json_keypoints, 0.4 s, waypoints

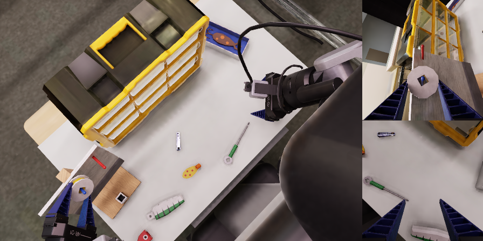R 196 -236 95, 39 34 -86, 66 -75 0, 66. L 320 244 310, 61 -72 -33, -54 -8 -84, 54. Camera 178 82 1016, 14 -14 -98, -71 -71 0
{"right": {"points": [149.4, -276.2, 197.9, 167.1, -203.3, 94.7, 224.3, -268.2, 95.0]}, "left": {"points": [246.6, 330.6, 349.2, 300.0, 241.3, 279.0, 340.0, 247.2, 340.6]}}

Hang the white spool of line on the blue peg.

{"right": {"points": [149.3, -276.2, 197.8, 167.0, -203.2, 94.6, 224.4, -268.3, 94.9]}, "left": {"points": [248.8, 330.3, 344.5, 313.5, 242.9, 291.2, 331.2, 245.3, 318.7]}}
